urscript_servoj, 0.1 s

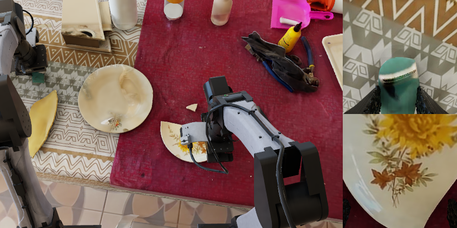R joints 12 95 54 -50 0 -83, 252 -175 21, -4 0 -100, 100 7 -4, 93. L joints 13 135 114 -63 1 1, 471 334 35, 10 1 -99, 19 -98 1, 35. Camera -10 -9 903, 37 -5 -93, -1 -100 5
servoj([0.2117, 1.6627, 0.9346, -0.8753, -0.0043, -1.4436]) # right
rq_move(2) # right
servoj([0.2218, 2.3602, 1.9943, -1.1004, 0.0134, 0.0198]) # left
rq_move(161) # left

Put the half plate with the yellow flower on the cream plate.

servoj([0.2233, 1.6905, 0.9519, -0.8847, -0.0026, -1.4279]) # right
rq_move(0) # right
servoj([0.2246, 2.3921, 2.0124, -1.1174, 0.0111, 0.0143]) # left
rq_move(174) # left
